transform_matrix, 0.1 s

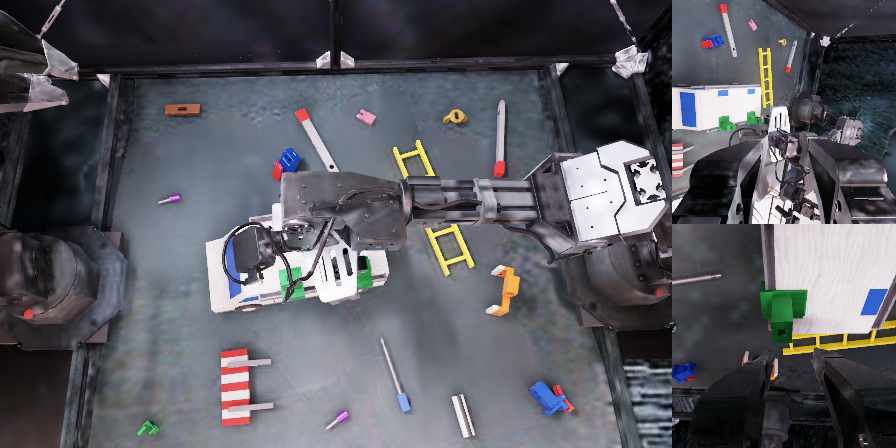R -9 -7 190, 3 -24 -97, 99 16 -1, 27. L 69 250 475, 26 -71 -66, 16 -64 75, 27. Camera -188 29 822, 34 -2 -94, -3 -100 1
right matrix: -0.154 0.988 0.031 -0.009 0.957 0.157 -0.243 -0.007 -0.245 -0.008 -0.969 0.190; gripper: 0.027
left matrix: 0.951 0.163 0.261 0.069 0.303 -0.639 -0.707 0.250 0.052 0.752 -0.657 0.475; gripper: 0.027

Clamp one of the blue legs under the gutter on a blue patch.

right matrix: -0.166 0.986 0.030 -0.012 0.956 0.168 -0.239 -0.006 -0.240 -0.011 -0.971 0.191
left matrix: 0.951 0.162 0.262 0.069 0.303 -0.637 -0.708 0.250 0.052 0.753 -0.655 0.475
